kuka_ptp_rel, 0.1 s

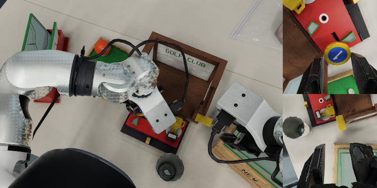R joints -105 -77 67 -10 48 60 68, 279 -121 191, 10 41 -91, 98 -22 0, 34. L joints -101 44 -85 -4 -13 38 -77, 277 60 78, -4 -2 -100, -89 46 3, 35. Camera 99 -34 681, 32 17 -93, 46 -89 0

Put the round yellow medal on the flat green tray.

R: GRIP(34.6)
L: PTP_REL {A1 -1.93, A2 3.55, A3 2.33, A4 -0.59, A5 -4.58, A6 3.90, A7 -4.23}
L: GRIP(24.5)
